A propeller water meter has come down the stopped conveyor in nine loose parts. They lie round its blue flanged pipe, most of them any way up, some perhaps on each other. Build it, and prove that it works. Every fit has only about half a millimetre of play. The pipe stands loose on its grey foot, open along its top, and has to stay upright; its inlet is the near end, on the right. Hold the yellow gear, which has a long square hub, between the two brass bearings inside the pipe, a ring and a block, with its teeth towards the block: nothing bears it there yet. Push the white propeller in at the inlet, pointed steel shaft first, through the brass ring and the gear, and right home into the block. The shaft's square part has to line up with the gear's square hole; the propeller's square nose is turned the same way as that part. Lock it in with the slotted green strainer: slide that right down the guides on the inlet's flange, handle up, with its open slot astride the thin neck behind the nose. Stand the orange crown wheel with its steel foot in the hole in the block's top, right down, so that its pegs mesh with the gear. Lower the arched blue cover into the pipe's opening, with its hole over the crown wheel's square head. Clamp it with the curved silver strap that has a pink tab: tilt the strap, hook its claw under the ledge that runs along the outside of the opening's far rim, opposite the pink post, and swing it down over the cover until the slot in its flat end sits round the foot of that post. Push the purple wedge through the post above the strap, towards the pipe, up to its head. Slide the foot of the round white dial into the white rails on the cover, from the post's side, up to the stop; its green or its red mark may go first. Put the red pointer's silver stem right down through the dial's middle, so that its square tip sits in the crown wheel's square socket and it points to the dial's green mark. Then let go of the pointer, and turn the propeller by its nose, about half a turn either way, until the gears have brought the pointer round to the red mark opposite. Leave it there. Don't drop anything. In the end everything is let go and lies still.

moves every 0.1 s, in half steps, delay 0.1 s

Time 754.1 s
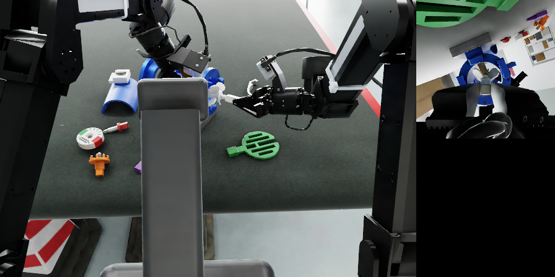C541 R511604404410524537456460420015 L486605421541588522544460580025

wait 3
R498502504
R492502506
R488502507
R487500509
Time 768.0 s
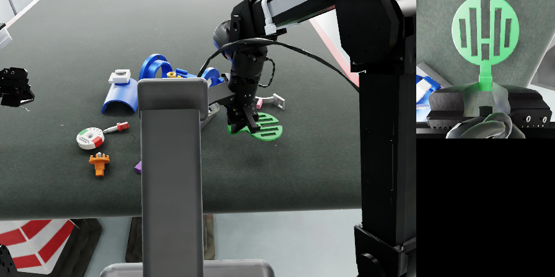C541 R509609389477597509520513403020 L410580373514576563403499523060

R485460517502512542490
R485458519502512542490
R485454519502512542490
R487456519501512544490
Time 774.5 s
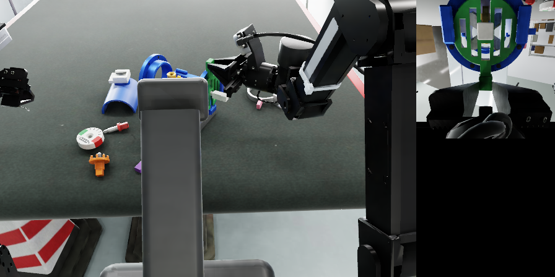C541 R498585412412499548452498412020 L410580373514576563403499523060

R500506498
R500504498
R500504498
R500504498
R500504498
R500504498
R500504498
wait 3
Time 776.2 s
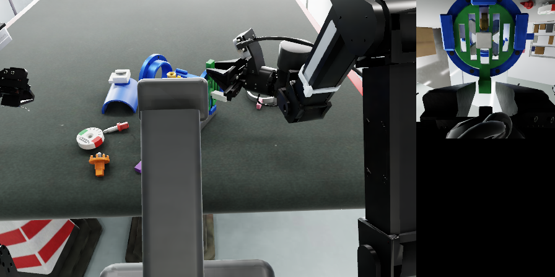C541 R498586412412500548452497412030 L410580373514576563403499523060

R527490488 L529544488506488498500
R539484478504502498500 L535558486508484498474
R546478475504504498500 L531558488510480501474
R541480476504502498500 L527550492512482501484
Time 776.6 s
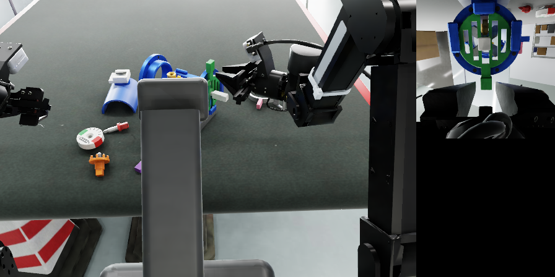C541 R506587408413502550450496414030 L418590370510573567401499517036

R539482478496506494500 L525548491512480501500
R539482478493510490500 L529552490512480501500
R539482482493512490500 L527548490512480499500
R543488483489514487530 L525548491512478499500
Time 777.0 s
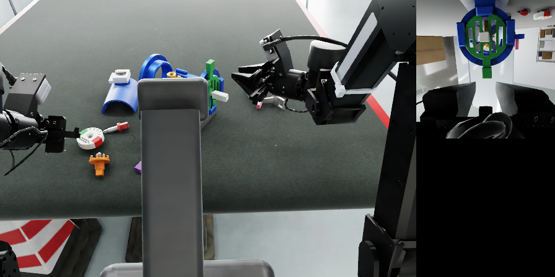C541 R514585404416509554445493417030 L425600366504569572400498508034

R547488481487518487530 L527552492514478501500
R543486483489516487517 L525548491514478501500
R543488483489516487500 L525546491514478499500
R547488479487516485500 L527546492516476499500
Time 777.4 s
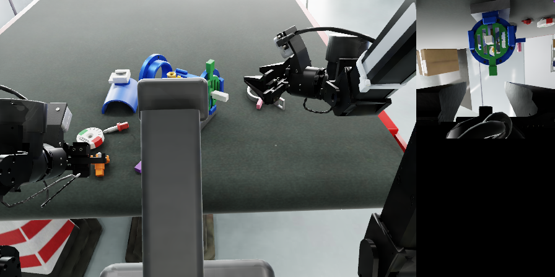C541 R523584399425523562435490425060 L433613363496565576400498497034

R545486481489516485500 L525544491514478499500
R553488477485518485500 L513542513514480499500
R562488472481522483500 L506546532514482497500
R568484470479524481500 L500524528514488497500
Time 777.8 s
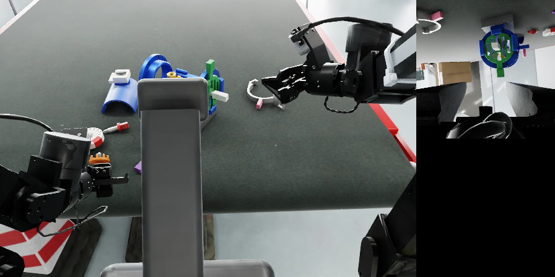C541 R533584394435537566426488434060 L436625363489564576401497489034

R570482470481524479500 L497494518514494497500
R570484468479524479500 L494488508508496500500
R570484466479524479500 L492500498
R568482466479524479500 L492502496
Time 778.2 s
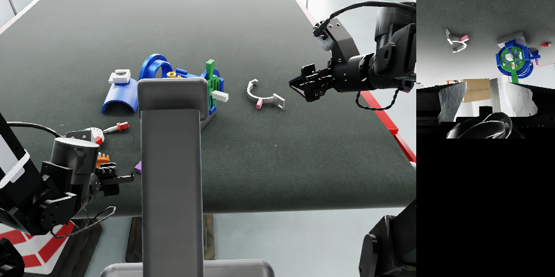C541 R546582388452555568415489449060 L437624366490559580401500487034

R566482468481522481500 L492502496
R543484481491514487500 L494502496
R537484484493512488500 L496502498
R537480486493512488500
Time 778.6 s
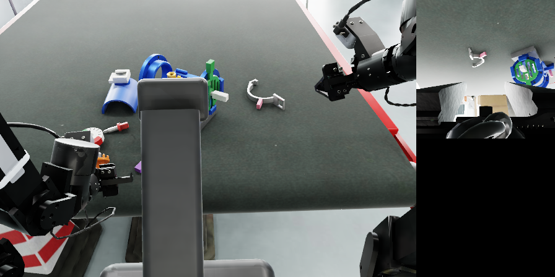C541 R556582382465567565409491460060 L436624366488559580401499486034

R539476486495512488500
R529480490497508490500
R524480493499506490500
R520480497498506492500
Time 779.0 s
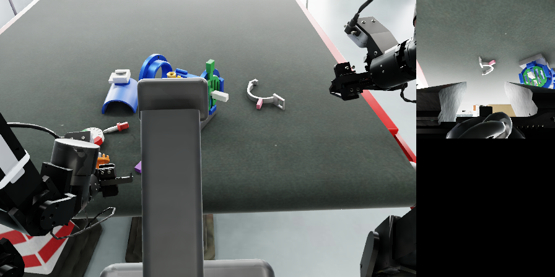C541 R562581379473573563406494467060 L436624366488559580401499486034

R518480497500506494500
R516480499502506494500
R516482499502504494500
R516478499502504492500
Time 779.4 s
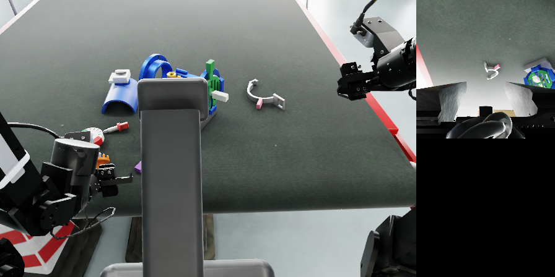C541 R565581378477576561405495470060 L436624366488559580401499486034

R516480501502504494500
R510480503504502496500
R504482506506500496500
R502482508506500496500
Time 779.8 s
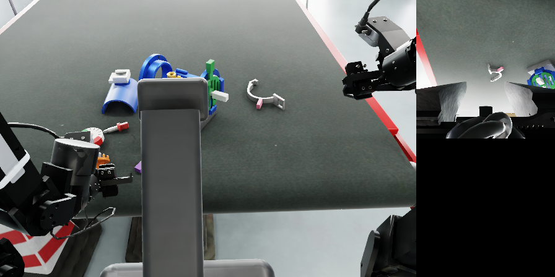C541 R566581377480578560404496472060 L436624366488559580401499486034

R502482508506500496500
R502482508506500498500
R502480508506498498500
R500484506506498498500
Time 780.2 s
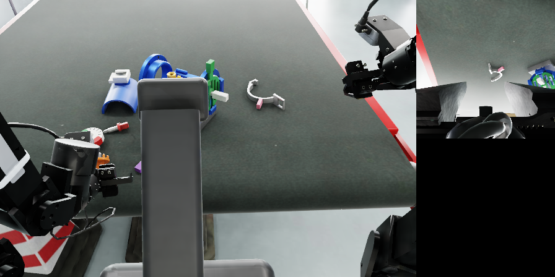C541 R567580377481577561404498472060 L436624366488559580401499486034

R498492502
R498496502
hold
hold
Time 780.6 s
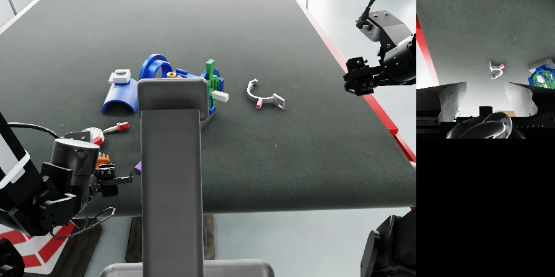C541 R566578378481576562404499471060 L436624366488559580401499486034

hold
hold
L497508512
L497518524
L500514528
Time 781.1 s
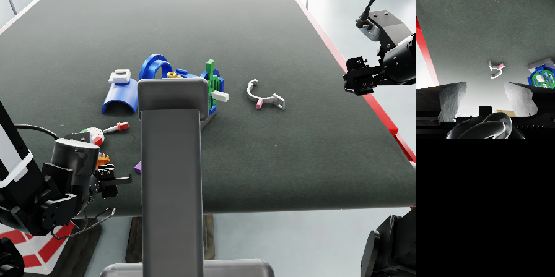C541 R566578378480576562404499471060 L435626367486560579401498485034

L502510528
L503508522
L503506516
L503504512
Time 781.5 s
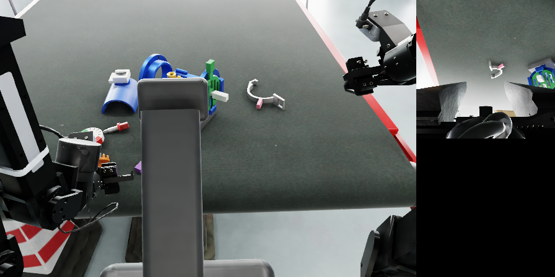C541 R566578378480576562404499471060 L434628371487560579401499485034

L503504510
L504502508500502498466
L504502504500502498466
L504502502500502500480
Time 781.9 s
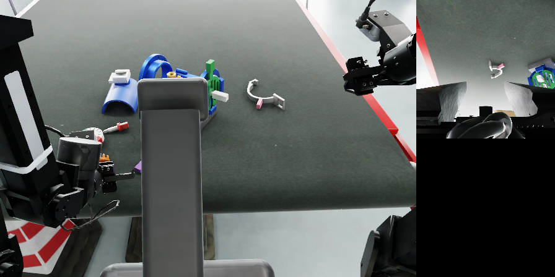C541 R566578378480576562404499471060 L434629372487559579401499485014

L502500500500502500487
L502500500500502500487
L502500500500502500487
L502486498
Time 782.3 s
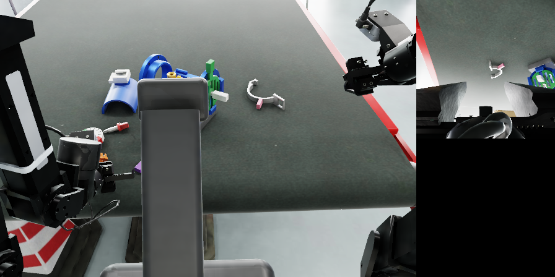C541 R566578378480576562404499471060 L434629372487559580401499485014

L502470494
L503454484
L502450474
L497474480494498502490
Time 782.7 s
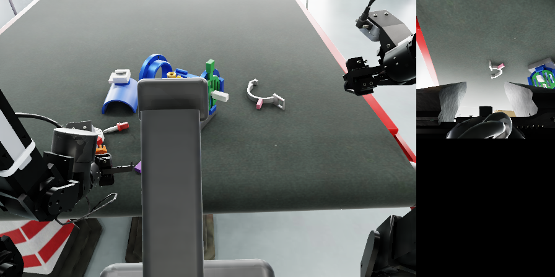C541 R566578378480576562404499471060 L436619371489557581401500487014

L495500486494498502490
L496508494
hold
hold
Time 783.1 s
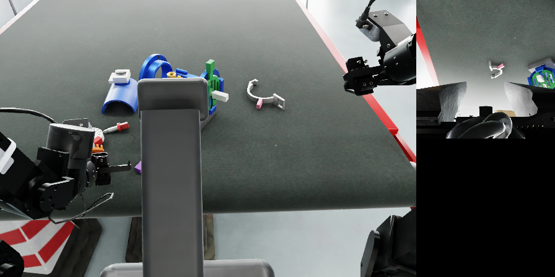C541 R566578378480576562404499471060 L435619369488559580401499486014

L500496502
L500496502
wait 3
L504496504499492490490
L508496508497486480490
L507496510496482472490
L507500510494480468490
L509500511494478464490
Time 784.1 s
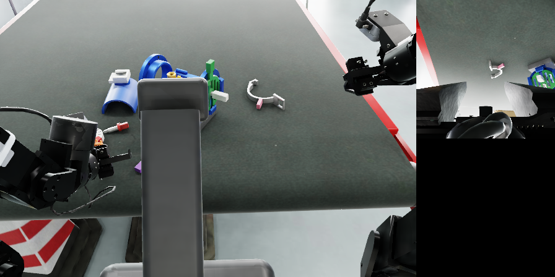C541 R566578378480576562404499471060 L436618372489562578405517474014

L511500511494478464490
L511498511494478464490
L511498511496478464490
L511498511494478464490
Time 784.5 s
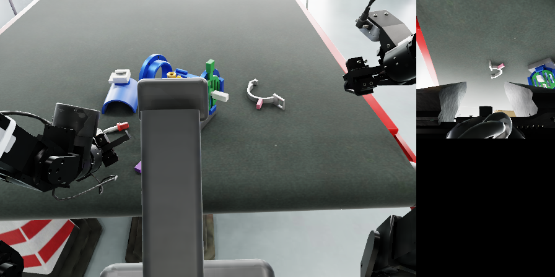C541 R566578378480576562404499471060 L438617374492565576414535462014

L511498511494478464490
L509498511494478464490
L510500509494478464490
L511498511494478464490
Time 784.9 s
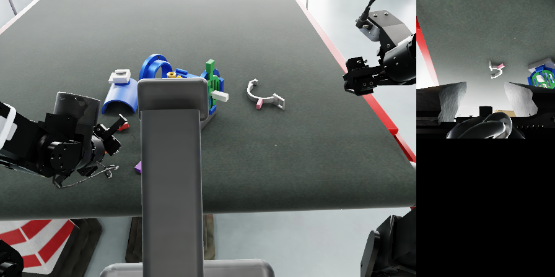C541 R566578378480576562404499471060 L441616376497568574431552450014

L511498511494478464490
L509498511494476464490
L509500511494476464490
L511500511494478464490
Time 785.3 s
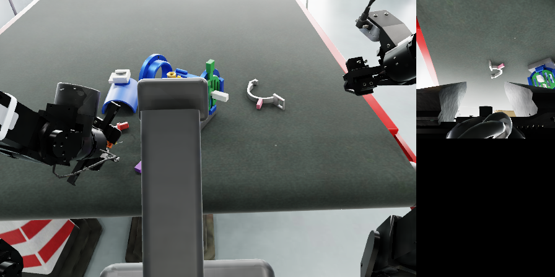C541 R566578378480576562404499471060 L443615379502569572456565439014

L511498513494478464490
L511496513494478464490
L509498511494478464490
L509498511494478464490
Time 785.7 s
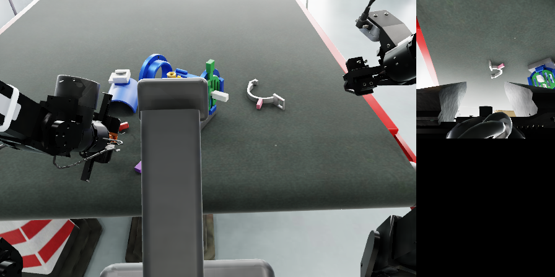C541 R566578378480576562404499471060 L446614382508570571481571433014

L511498511494478464490
L511496513494478464490
L511498513494478464490
L511496513494478464490
